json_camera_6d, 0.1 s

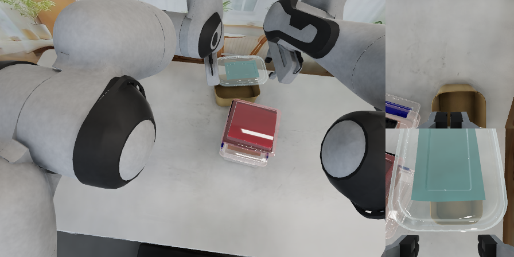R 253 -199 803, -27 46 84, -6 -88 47, 55. L 62 -190 799, 14 49 86, -5 -87 50, 3. Camera 768, 1 -49 -87
{"right": {"position": [0.253, -0.199, 0.803], "rotation": [-0.962, -0.076, -0.263, -0.058, -0.883, 0.466], "gripper": 0.055}, "left": {"position": [0.062, -0.190, 0.799], "rotation": [-0.989, 0.109, 0.099, -0.046, -0.868, 0.495], "gripper": 0.003}}

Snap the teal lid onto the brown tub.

{"right": {"position": [0.246, -0.199, 0.828], "rotation": [-0.967, -0.066, -0.247, -0.067, -0.866, 0.495], "gripper": 0.055}, "left": {"position": [0.076, -0.191, 0.819], "rotation": [-0.990, 0.120, 0.075, -0.068, -0.869, 0.491], "gripper": 0.004}}
